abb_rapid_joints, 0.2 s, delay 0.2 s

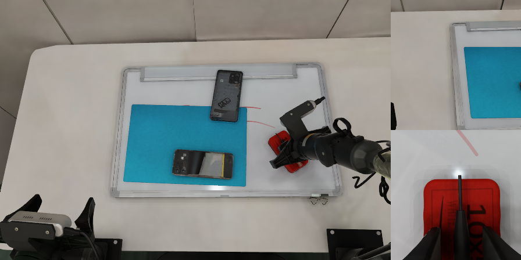R joints 22 97 -34 4 9 -15, 283 -180 41, 31 20 -93, 54 -84 1, 29. L joints -2 -1 -29 -3 65 1, 97 291 260, 86 -5 -50, -4 -100 4, 100. Camera 2 12 874, 37 5 -93, 2 -100 -5
T_ROB_R: MoveAbsJ [22.2,96.8,-33.9,3.6,8.6,-14.5], vmax, fine, tool0;
T_ROB_R: g_MoveTo 28.8;
T_ROB_L: MoveAbsJ [-1.7,-0.9,-29.3,-2.9,65.2,1.0], vmax, fine, tool0;
T_ROB_L: g_MoveTo 99.8;

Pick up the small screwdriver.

T_ROB_R: MoveAbsJ [22.1,96.7,-33.9,3.6,8.6,-14.5], vmax, fine, tool0;
T_ROB_R: g_MoveTo 0.0;
